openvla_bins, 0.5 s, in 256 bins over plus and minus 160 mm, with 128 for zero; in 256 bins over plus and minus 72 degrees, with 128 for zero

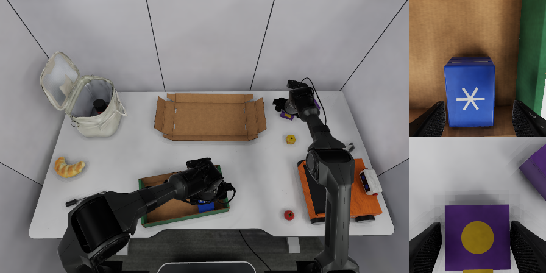R 343 -106 1013, 16 10 98, 92 34 -18, 62. L 9 191 785, 2 46 89, 98 -18 7, 61. Camera 856, 0 -49 -87

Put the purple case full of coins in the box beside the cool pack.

128 128 128 128 128 127 28 128 128 128 128 128 128 158
